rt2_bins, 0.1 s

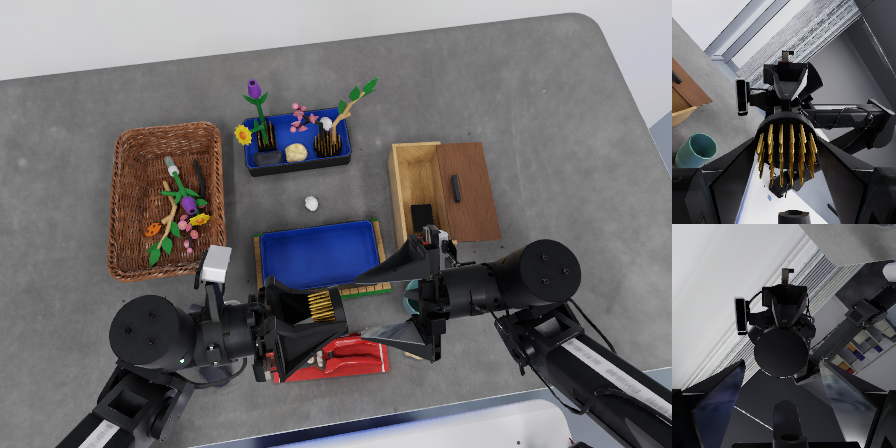R 240 -47 261, -4 100 3, -75 -1 -66, 67. L 238 -8 262, 6 -100 -2, -64 -5 77, 56. Camera 161 0 743, 36 -5 -93, -13 -99 0

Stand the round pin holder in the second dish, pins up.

0 132 123 126 127 130 119 69 132 130 121 142 130 130 210
